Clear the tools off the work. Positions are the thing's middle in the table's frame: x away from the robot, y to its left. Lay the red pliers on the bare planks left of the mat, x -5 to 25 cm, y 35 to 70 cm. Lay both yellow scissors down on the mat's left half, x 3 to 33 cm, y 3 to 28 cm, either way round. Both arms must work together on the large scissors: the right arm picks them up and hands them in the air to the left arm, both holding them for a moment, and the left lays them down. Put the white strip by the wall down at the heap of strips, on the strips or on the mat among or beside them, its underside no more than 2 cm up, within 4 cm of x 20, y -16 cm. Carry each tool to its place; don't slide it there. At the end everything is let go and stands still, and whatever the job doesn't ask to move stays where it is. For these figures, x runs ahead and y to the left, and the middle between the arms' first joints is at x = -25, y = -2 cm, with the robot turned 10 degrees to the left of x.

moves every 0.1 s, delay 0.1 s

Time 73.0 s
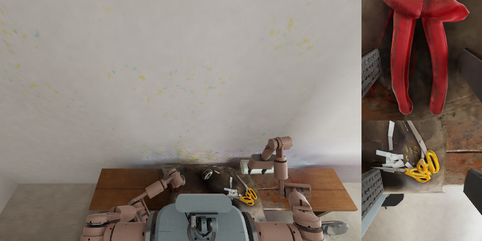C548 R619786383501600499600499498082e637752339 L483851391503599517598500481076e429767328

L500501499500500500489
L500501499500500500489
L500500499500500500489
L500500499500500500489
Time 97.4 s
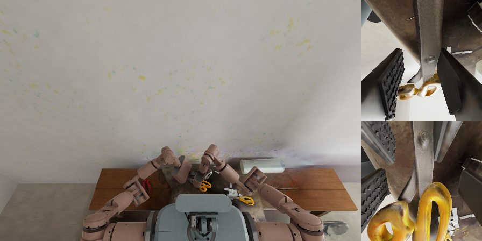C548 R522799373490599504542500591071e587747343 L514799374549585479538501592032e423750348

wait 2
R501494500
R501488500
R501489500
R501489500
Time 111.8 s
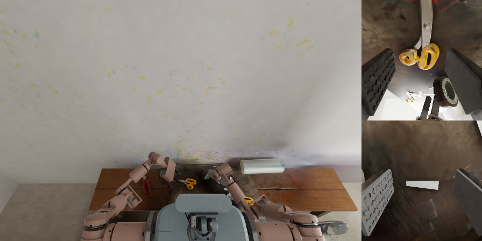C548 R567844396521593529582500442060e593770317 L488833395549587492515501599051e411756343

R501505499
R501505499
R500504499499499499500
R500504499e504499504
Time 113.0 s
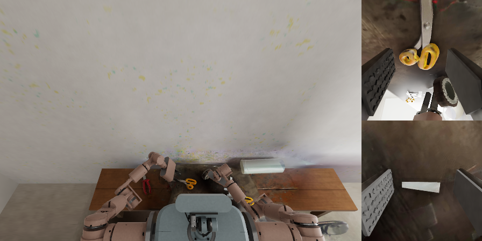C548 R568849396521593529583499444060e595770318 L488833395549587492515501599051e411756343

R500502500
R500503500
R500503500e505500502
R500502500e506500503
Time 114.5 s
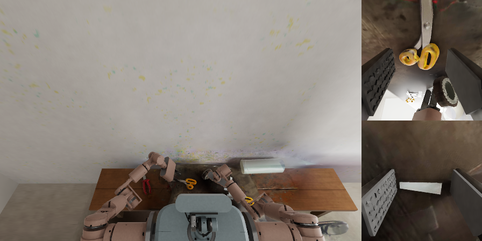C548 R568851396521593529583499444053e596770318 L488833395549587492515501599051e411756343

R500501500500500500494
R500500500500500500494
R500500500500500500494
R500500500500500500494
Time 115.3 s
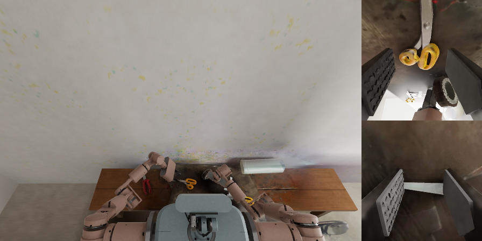C548 R567851396520593530583500444038e596769318 L488833395549587492515501599051e411756343

R500500500500500500495
R500494500500500500495
R500488500500500500507
R500491501
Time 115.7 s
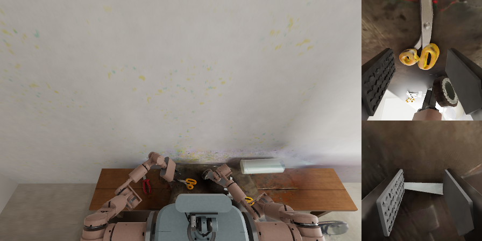C548 R568850396521593529583499444038e596769318 L488833395549587492515501599051e411756343

R500492501
R500488500
R499491500
R500497500
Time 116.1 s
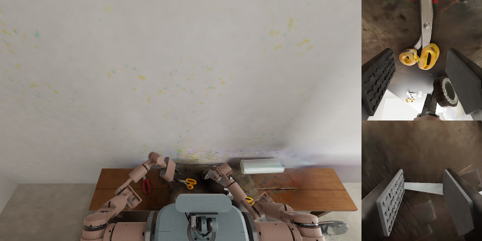C548 R568846396521593529582499443038e596769319 L488833395549587492515501599051e411756343

hold
hold
hold
hold
R499500501500497500500e505500501
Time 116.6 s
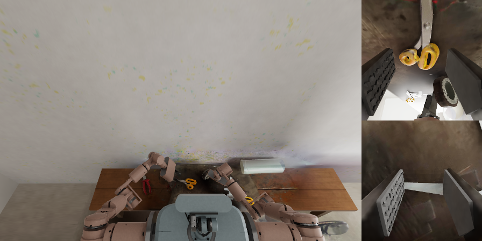C548 R568845396521593529583499444038e597769319 L488833395549587492515501599051e411756343

R500500504500488500500e516501503
R501499505499478500500e531500506
R503500502498471500500e544498509
R505500496497466500500e552495509
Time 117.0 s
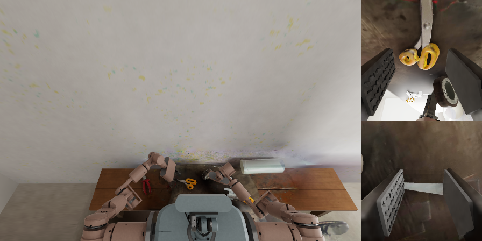C548 R567845396513594532594499465038e605769320 L488833395549587492515501599051e411756343

R508501487496465500500e556492508
R511502479496466500500e555488507
R513502475496470499500e550487505
R513501476496477500500e538488503
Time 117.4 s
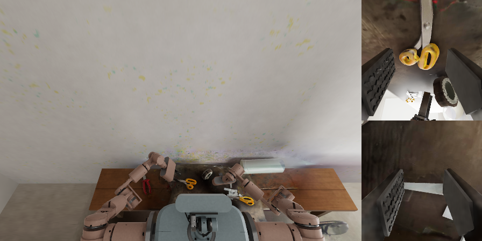C548 R569846390497596528599499516038e626766323 L488833395549587492515501599051e411756343

R510501484497486500500e524492501
R505501494499495500500e509496501
hold
hold
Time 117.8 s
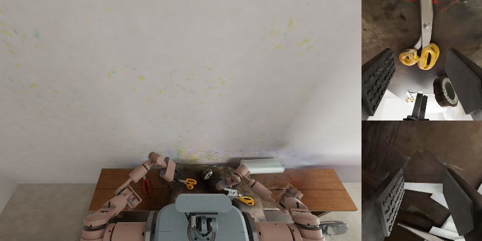C548 R571846385492597524594500533038e635763324 L488833395549587492515501599051e411756343

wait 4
R500501500
R501503500
R500503500
R500503501
R500503501
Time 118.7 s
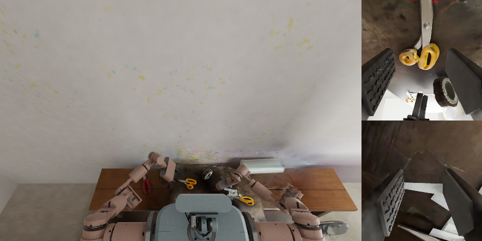C548 R571847385491597524594500533038e635763324 L488833395549587492515501599051e411756343

R500503500
R500502500
R500502500
R500503500
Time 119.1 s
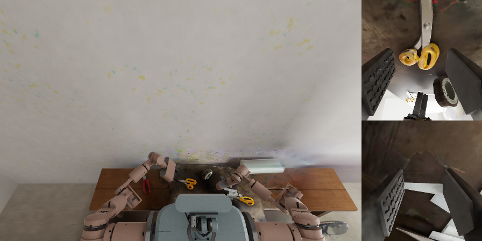C548 R571847385491597524594500533038e635763324 L488833395549587492515501599051e411756343

R500503501
R500502501
R500502500499500499500
R500503500
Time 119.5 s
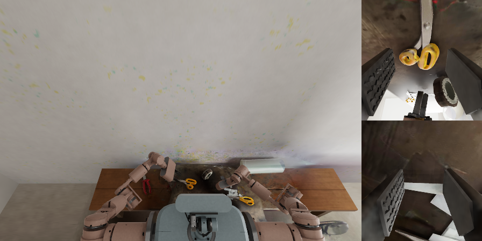C548 R571848385491597524594500533038e635763324 L488833395549587492515501599051e411756343

R500503500
hold
hold
hold
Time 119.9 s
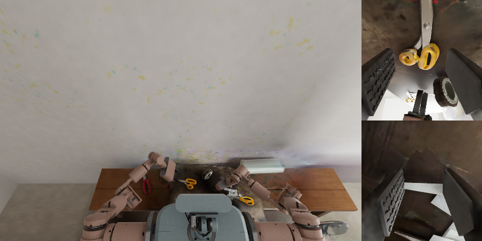C548 R571849385492597523594500533038e634763324 L488833395549587492515501599051e411756343

hold
hold
R500501500500500500514
R500501500500500500513
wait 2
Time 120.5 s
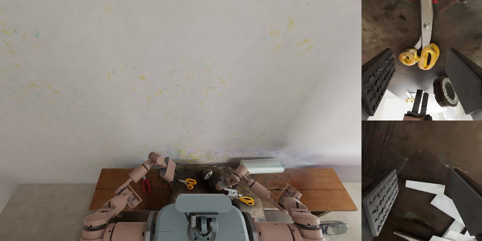C548 R572850385492597523594500533051e634763324 L488833395549587492515501599051e411756343

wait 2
R500494500
R500488500
R499485501
R500490501
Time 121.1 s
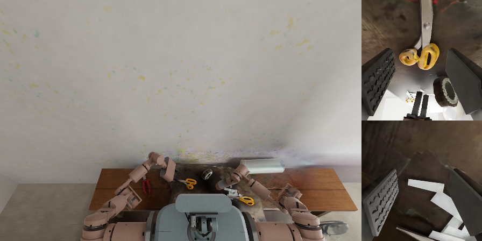C548 R571847385492597523594499535051e634763324 L488833395549587492515501599051e411756343

R500491500
R500488500
R500485501
R501490501
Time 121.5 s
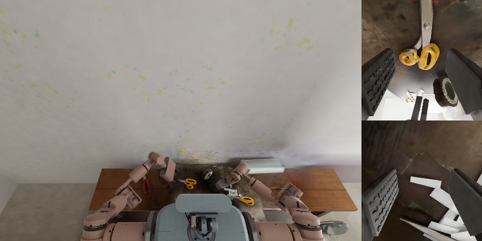C548 R571842385492597523594499535051e635762326 L488833395549587492515501599051e411756343

R501497500
hold
hold
hold
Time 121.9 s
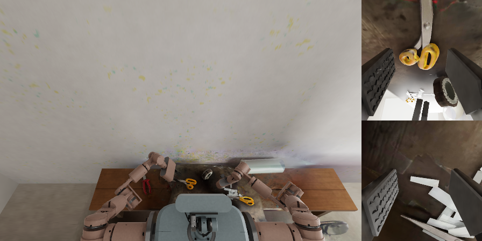C548 R571840385492597524594499535051e636761326 L488833395549587492515501599051e411756343

R501500500500499500500e502499500
R503501498500495500500e507497500
R506503495500489499500e514494501
R511504493500485499500e520490501
R516505491500482499500e525487501
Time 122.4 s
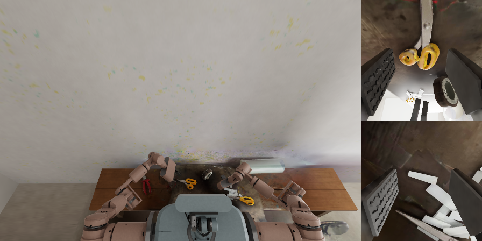C548 R573841384490597522590499544051e640759326 L488833395549587492515501599051e411756343

R520506489500479498500e528484501
R523505486499477498500e531481500
R526504484499477499500e532479499
R529504482499478500500e534476497
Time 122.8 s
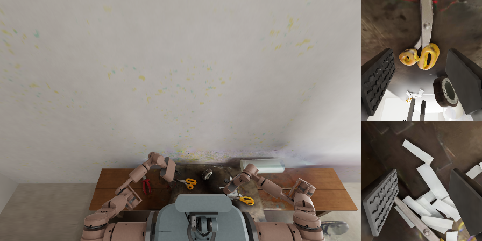C548 R580843378485597517570499571051e651753326 L488833395549587492515501599051e411756343

R532503481499479500500e534475495
R533501481499480500500e532475494
R533499481499482500500e530474493
R531498483500485501500e527475492
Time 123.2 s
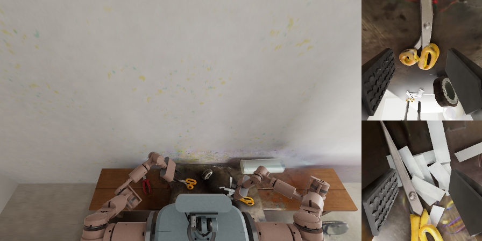C548 R592844369480597510544500590051e665743324 L488833395549587492515501599051e411756343

R528497485500487501500e524477491
R525497487500490501500e520480491
R521496490501493501500e517482491
R517497492501494501500e513486493
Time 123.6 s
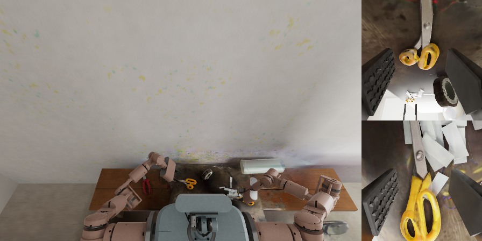C548 R603843363476597506527501596051e674734321 L488833395549587492515501599051e411756343

R510498496500496501500e507492496
R504499499e502497499
hold
hold
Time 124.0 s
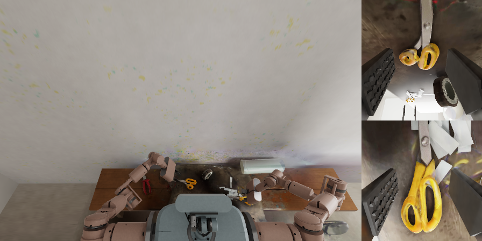C548 R606842361475597505523501597051e677731319 L488833395549587492515501599051e411756343

hold
hold
R500504500500500500511
R500506500500500500511
R500507501
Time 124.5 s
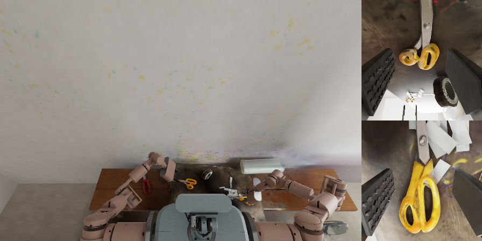C548 R606843362475597505523501597059e677731319 L488833395549587492515501599051e411756343

R500506500
R500506499
R500505499
R500505499
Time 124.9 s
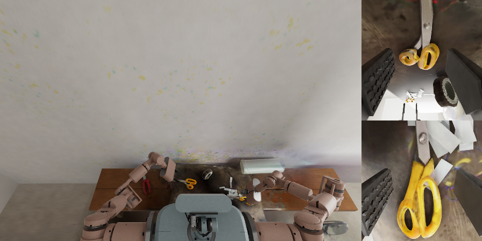C548 R606845362475597505523501597061e676732319 L488833395549587492515501599051e411756343

R500505500
R499504500
R500503499
R500503499
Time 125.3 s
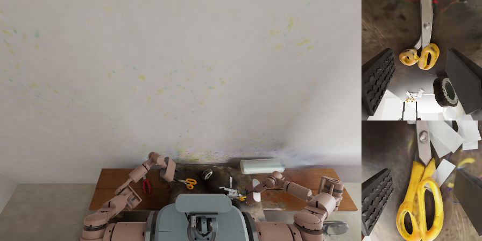C548 R606847362474597505523501597061e675733319 L488833395549587492515501599051e411756343

R500503500
R500503500
R500503500
R500502500
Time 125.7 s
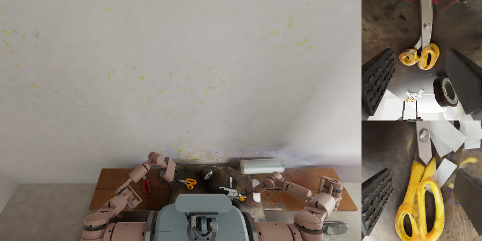C548 R606848362475597505523501597061e675734319 L488833395549587492515501599051e411756343

R500502500
R500502500
R500502500
R500503499
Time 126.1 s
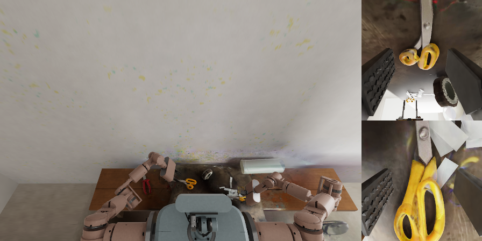C548 R606849362475597505523501597061e675734319 L488833395549587492515501599051e411756343

R500503499
R500503500
R500502500
R499501500
